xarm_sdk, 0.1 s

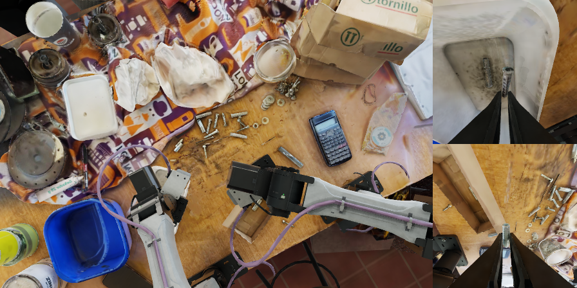R 198 -33 152, 6 -1 -100, 100 7 6, 11. L 250 220 44, -8 -1 -100, -79 -61 7, 10. Camera 302 45 948, 3 -2 -100, -51 -86 0
right.set_servo_cartesian([198.2, -32.7, 151.5, 176.6, 0.9, 94.0])
right.set_gripper_position(100)
left.set_servo_cartesian([250.2, 220.3, 43.6, 175.9, 2.1, -52.2])
left.set_gripper_position(90)

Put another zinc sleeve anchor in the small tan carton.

right.set_servo_cartesian([139.4, -29.3, 146.5, 178.1, 0.8, 108.7])
right.set_gripper_position(0)
left.set_servo_cartesian([263.3, 224.6, 38.3, 179.5, 0.1, -52.1])
left.set_gripper_position(0)
